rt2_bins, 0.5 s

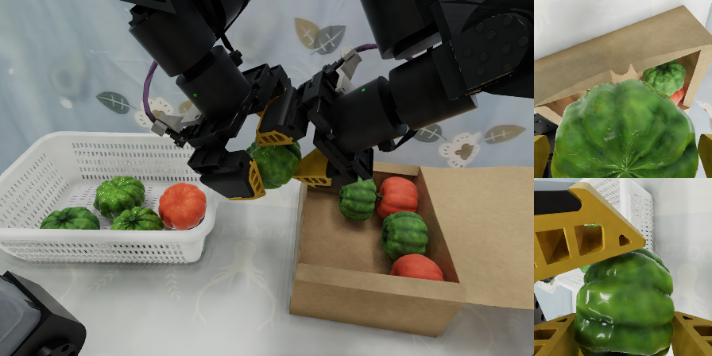R 219 18 188, 23 72 -66, 5 -68 -73, 52. L 225 33 179, 10 -53 -84, 93 -24 27, 92. Camera -70 16 405, 75 5 -66, 9 -99 3

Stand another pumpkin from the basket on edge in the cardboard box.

0 115 99 130 84 144 127 142 131 165 137 155 139 147 0
